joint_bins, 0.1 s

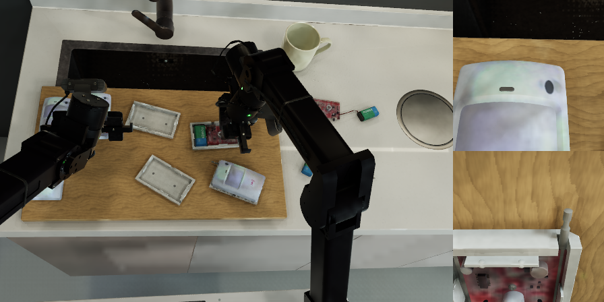R joints 17 124 111 -73 -13 104, 401 -123 48, -3 25 -97, -100 -9 1, 24. L joints -26 98 63 -12 -18 -19, 424 152 59, 70 0 -71, 0 -100 0, 59. Camera -5 -6 862, 40 -14 -91, -5 -99 12

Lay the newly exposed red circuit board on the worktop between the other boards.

128 128 127 129 128 128 69 129 129 125 132 128 129 127
